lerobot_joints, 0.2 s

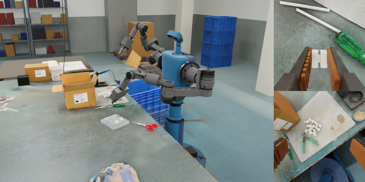R joints 63 7 -114 -73 -114 -103, 299 -497 348, 55 1 -83, -55 -74 -38, 68. L joints -1 107 -44 -89 56 -3, 492 -71 66, 29 -48 -83, -86 -51 0, 15. Camera 942 1678 811, -32 -88 -34, -94 34 0
{"right_j1.pos": 63.1, "right_j2.pos": 7.0, "right_j3.pos": -114.5, "right_j4.pos": -73.3, "right_j5.pos": -114.5, "right_j6.pos": -102.7, "right_grip.pos": 100, "left_j1.pos": -0.5, "left_j2.pos": 107.1, "left_j3.pos": -44.2, "left_j4.pos": -88.8, "left_j5.pos": 56.4, "left_j6.pos": -2.7, "left_grip.pos": 23}

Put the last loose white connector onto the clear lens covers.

{"right_j1.pos": 63.1, "right_j2.pos": 7.0, "right_j3.pos": -114.5, "right_j4.pos": -73.3, "right_j5.pos": -114.5, "right_j6.pos": -102.7, "right_grip.pos": 100, "left_j1.pos": -0.9, "left_j2.pos": 102.2, "left_j3.pos": -42.3, "left_j4.pos": -93.2, "left_j5.pos": 57.8, "left_j6.pos": 4.7, "left_grip.pos": 0}
